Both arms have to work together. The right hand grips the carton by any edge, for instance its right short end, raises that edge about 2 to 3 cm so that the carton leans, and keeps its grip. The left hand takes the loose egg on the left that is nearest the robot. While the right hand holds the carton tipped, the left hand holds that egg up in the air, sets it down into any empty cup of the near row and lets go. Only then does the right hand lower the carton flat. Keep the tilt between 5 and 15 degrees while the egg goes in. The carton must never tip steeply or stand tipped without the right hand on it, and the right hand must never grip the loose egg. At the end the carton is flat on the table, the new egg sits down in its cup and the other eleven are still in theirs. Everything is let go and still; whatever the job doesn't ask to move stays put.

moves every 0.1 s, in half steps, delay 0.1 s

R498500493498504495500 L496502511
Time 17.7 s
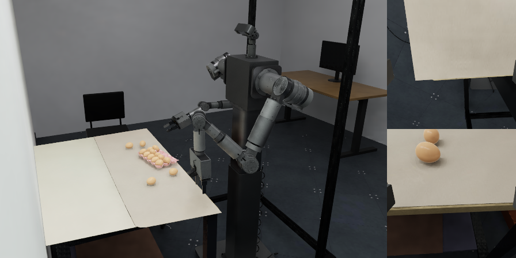C521 R452703791414540469466499594080e589673851 L508699587503600501467500594080e563675600

R495494490495506492500 L492504521500496500500
R491486473487512484500 L482506547500494500500
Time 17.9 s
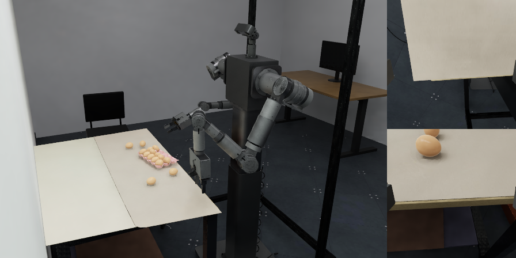C521 R452705790415543470467501594080e590674848 L507699588503600500467500594080e562675601

R489488462483518477500 L473506567500492500500
R481480444477524470500 L463508589500492500500
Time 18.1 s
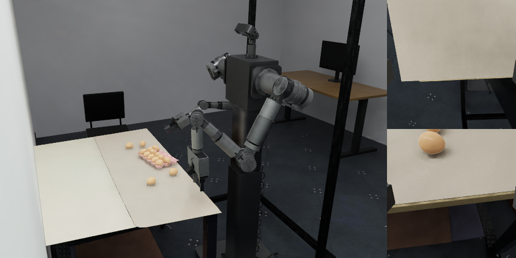C521 R452705786418549472472508596080e588678839 L505699594503600500464501593080e560675605

R479480430473528464500 L458512602499490502500e479500552
R478474417467532462500e412534294 L458512608501490503500e480498548
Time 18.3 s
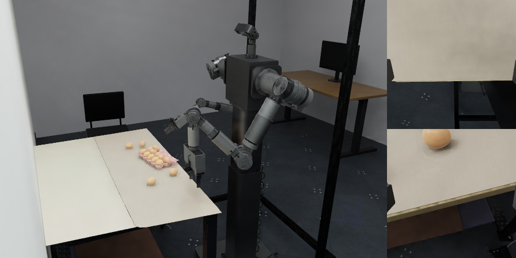C521 R451705778425561476487522597080e581684815 L499700607502600500459501591080e557675613

R480476409465534457500 L459512604500490500500
R486478405466534455500 L456510605500488500500
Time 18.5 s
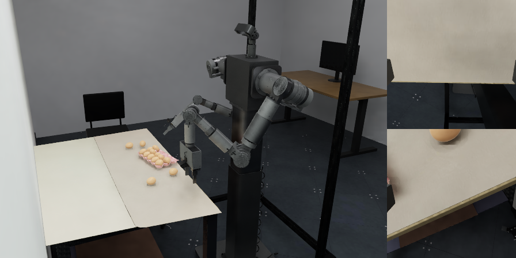C521 R451705772431569478500531595080e574686800 L496701615501600500457501590080e555675617

R491482405463534456500e391486376 L456510607502488501500
R502490404465534457500e403484417 L458510608502488501500e475484533
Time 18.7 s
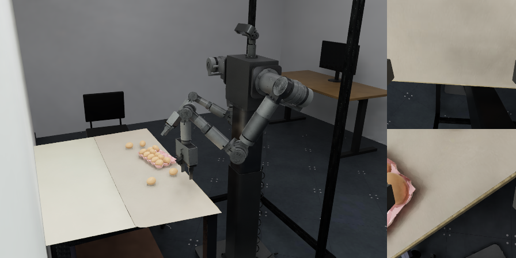C521 R451704760445580476525544586080e561685780 L489702629501600500452500587080e551673625

R506498417471530457500 L458510608500488500500e475480523
R515504420470528459500 L457510597497490501500
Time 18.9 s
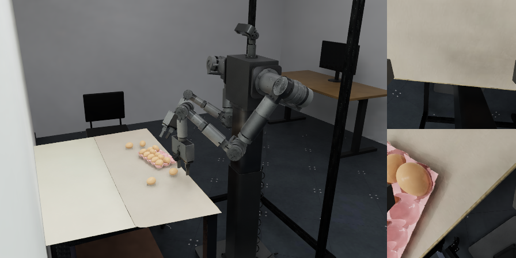C521 R452704753453585474539546580080e554683773 L486703639501600501448500585080e549672629

R518508428472528462500e453488472 L458510602499490502500
R517510444476522467500e460498493 L464508591500492500500e472472530
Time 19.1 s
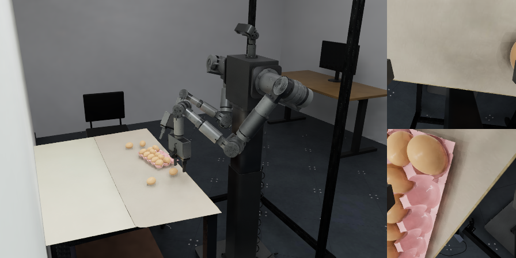C521 R455705744464588469555547569080e549680767 L481704649500600500445500583080e546669633

R511512464483518472500 L468508580500494500500e470470512
R509508476488514481500 L478506547
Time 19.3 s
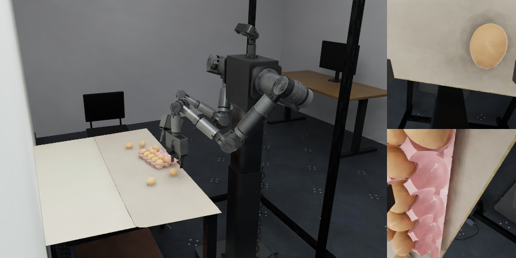C521 R457707738473589464565545561080e546680766 L477705660500600501442499582080e543666637

R504502482492508488500e482512519 L488504526500496500500
R500504496498504495500e486516525 L493502512e492490488
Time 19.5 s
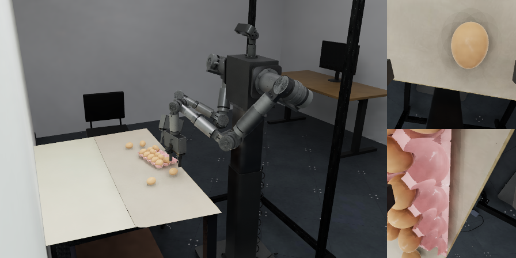C521 R458707735477589461571542556080e544679765 L475705664500600500442500581080e541664638

R492504510 Le494494483
R497500507 L500504489
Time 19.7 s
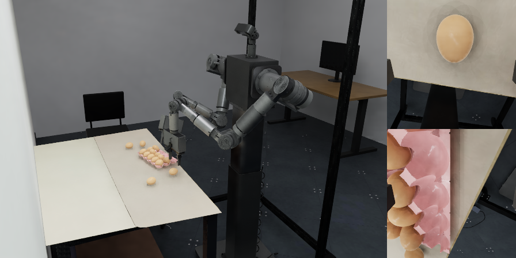C521 R458708735478589461572542555080e542681767 L474705667499600501442499581080e540663638

R498500506 L502504494
R496500505 L501502496
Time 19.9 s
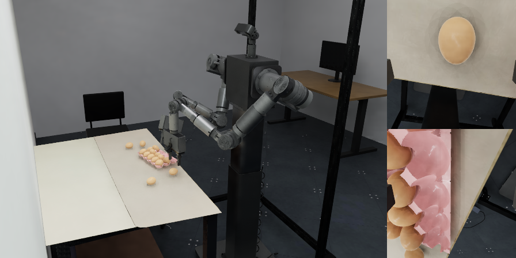C521 R458707735478589461572542555080e542681767 L474705667499600501442499581080e540663638

R496500505 L501504496
R499502504 L501502496
hold
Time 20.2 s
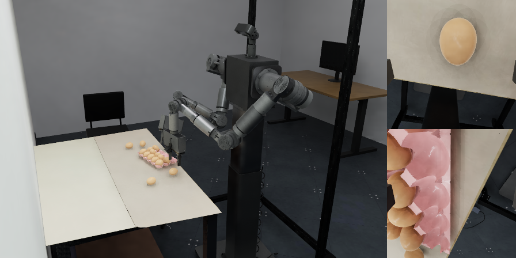C521 R458708735478590461572542555080e542681767 L474705666499600501442499581080e540663637

hold
hold
R492504504500502500460 L497508501500500500478
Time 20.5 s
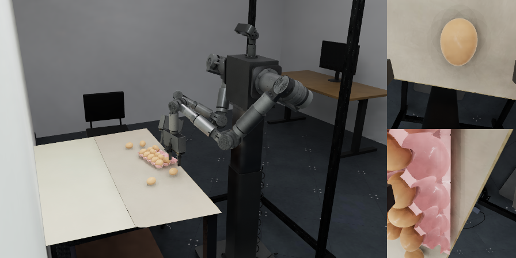C521 R458708735478590461572542555080e542681767 L474705666499600501441499581080e540663637

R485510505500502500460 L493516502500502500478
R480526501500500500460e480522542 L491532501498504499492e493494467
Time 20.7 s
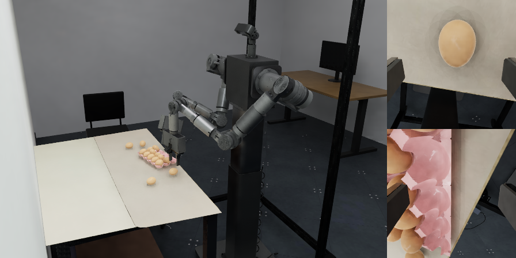C521 R457708736478590461572542555053e542681768 L474706666499600501441499581062e540663637

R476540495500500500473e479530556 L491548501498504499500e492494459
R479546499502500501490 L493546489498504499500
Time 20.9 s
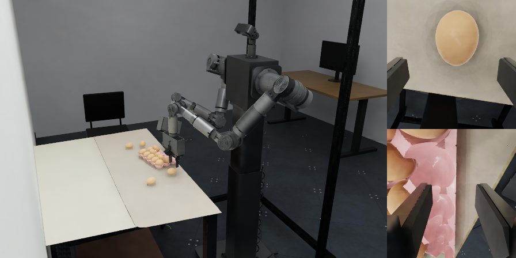C521 R453712735477589461572542554021e540683772 L472712667499600501443499582058e539663633

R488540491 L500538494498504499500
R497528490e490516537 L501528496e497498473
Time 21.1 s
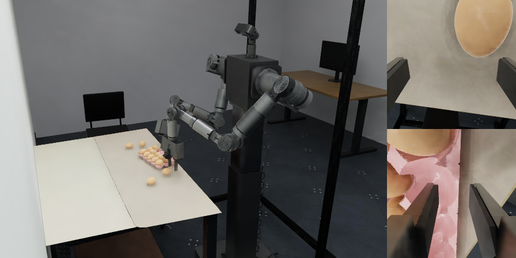C521 R452716734477589461572543554020e539685776 L472715667499600500444499583058e539663631

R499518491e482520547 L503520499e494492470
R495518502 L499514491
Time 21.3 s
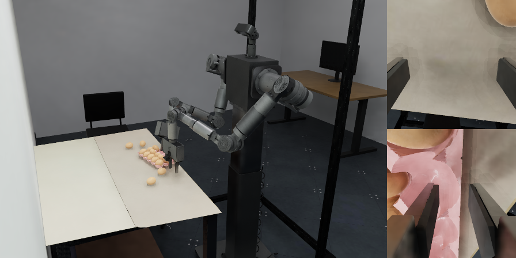C521 R452718733477589461573543554019e538686779 L472718667500600500444499583058e539663629

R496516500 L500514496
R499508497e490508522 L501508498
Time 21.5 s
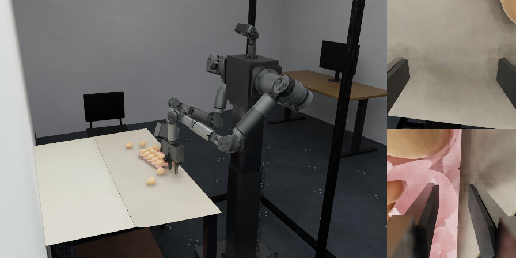C521 R451719733477589461573542554019e537687781 L472719666499600500444500583058e539662628

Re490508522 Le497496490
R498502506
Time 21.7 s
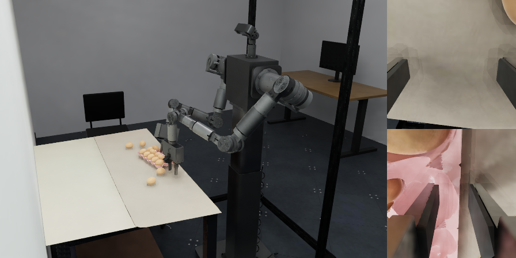C521 R451720732477589461573542554019e537688783 L473720667500600500444500583058e539662627

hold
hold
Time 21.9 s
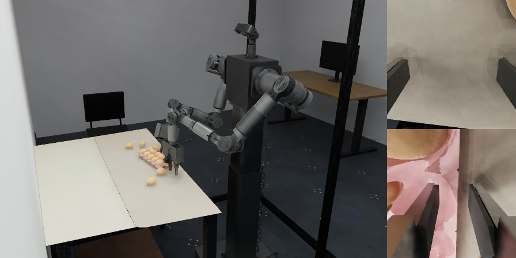C521 R451720732477589461572542554019e536688783 L472720666500600500444500583058e539662627

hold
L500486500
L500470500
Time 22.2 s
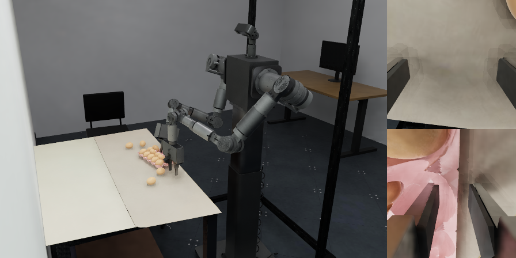C521 R451720732477589461572542554019e536688783 L472719666500600500444500583058e538662627

L486440503
L476418506
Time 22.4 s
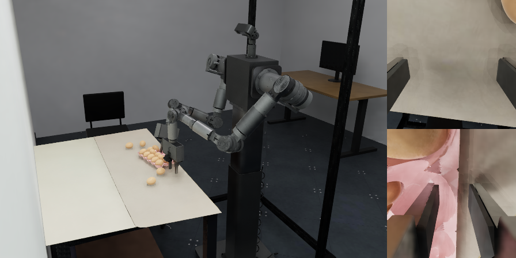C521 R451720732477589461572542554019e536688783 L472714665500600499444501583058e536659627

L440440512e449428506
L410474518e438406517
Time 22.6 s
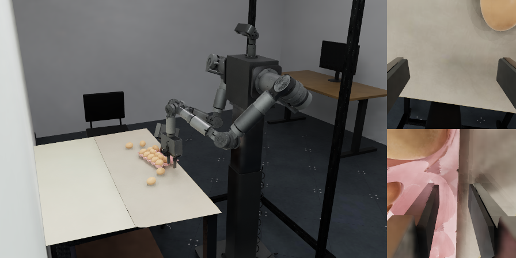C521 R451720732477589461572542554019e536688783 L467708667500600500444500583058e531652628

L427486507
L454488504
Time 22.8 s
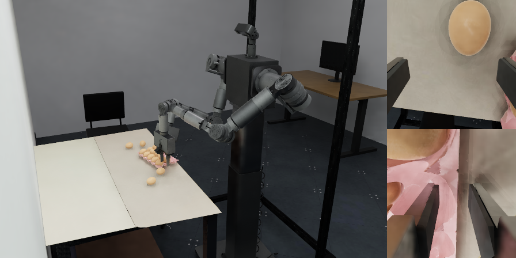C521 R451720732477589461572542554019e536688783 L460707668500600500444500583058e528646629

L479494505
L497498501
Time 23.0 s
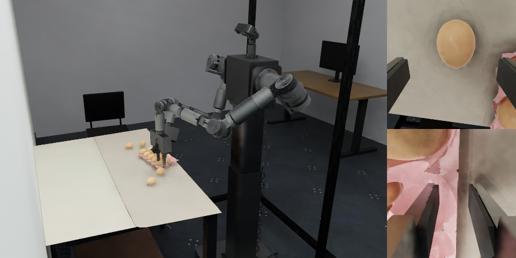C521 R451720733477589461573542554019e536688783 L456706668500600499444501583058e525642631

hold
hold
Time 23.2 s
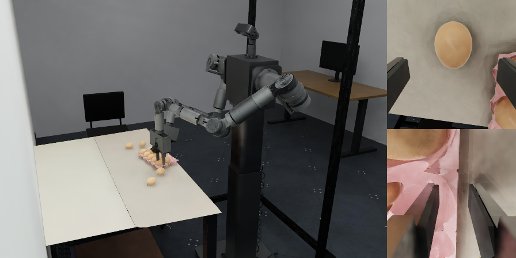C521 R451720733477589461573542554019e536688783 L456706668500600499444500583058e525642632

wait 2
L498508499500500500494
L498516499500500500494
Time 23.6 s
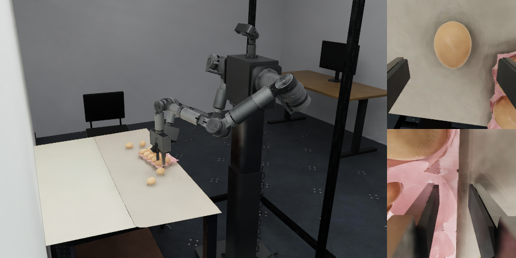C521 R451720733477589461573542554019e536688783 L455706668499600499444500583054e525642632

L499532497500498500500
L499546497500496500500
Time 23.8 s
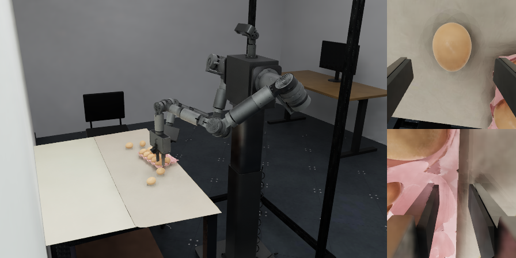C521 R451720733477589461573542554019e536688783 L455708668499600500443500582053e525642632

L501546498501496498500e502504494
L502540501501496498500e500502494
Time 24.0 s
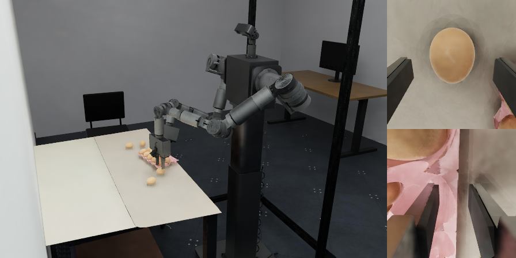C521 R451720733477589461573542554019e536688783 L455713669499600500443500582053e526643632

L500526496
L503518499
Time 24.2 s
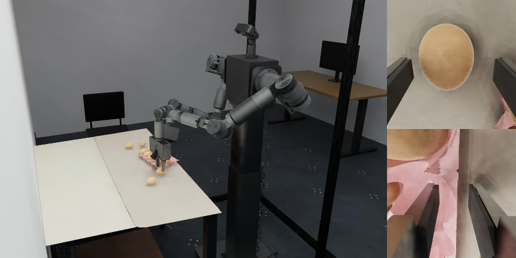C521 R451720733477589461573542554019e536688783 L455716669500600501442499581053e526643632

L502514501
L500514500
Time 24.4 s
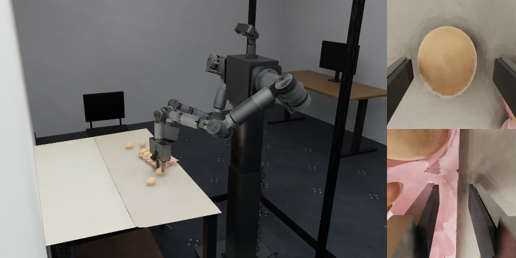C521 R451720733477589461573542554019e536688783 L455718669500600500442500581053e526644632

L501508498
hold
